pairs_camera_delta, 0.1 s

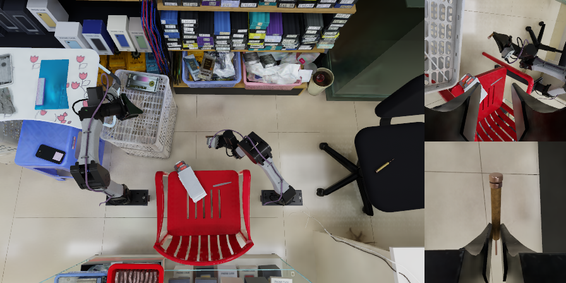R 22 -29 1519, -71 -27 65, 10 -95 -28, 10. L -348 -135 1146, 61 -25 75, 71 -25 -66, 40. Camera 1738, 2 -23 -97

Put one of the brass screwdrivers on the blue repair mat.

R: position x=-74 y=-53 z=-99 rotation rx=+14.7 ry=-11.4 rz=+0.3 grip=-10 | L: position x=+38 y=+19 z=+57 rotation rx=-9.6 ry=+15.3 rz=-2.8 grip=-1
